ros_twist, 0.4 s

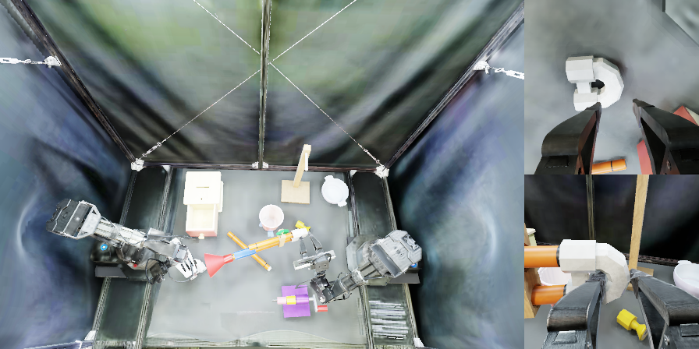R 52 -172 183, 96 28 3, 28 -96 6, 21. L -28 271 61, 3 -1 -100, 79 61 1, 32. Camera -228 11 1225, 45 -1 -89, 2 -100 3

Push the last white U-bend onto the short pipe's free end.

right_twist: {linear: {x: 0.000, y: 0.000, z: 0.000}, angular: {x: 0.00, y: 0.00, z: 0.00}}
right_gripper: {position: 0.000}
left_twist: {linear: {x: 0.002, y: 0.000, z: -0.014}, angular: {x: 0.00, y: 0.00, z: 0.01}}
left_gripper: {position: 0.031}
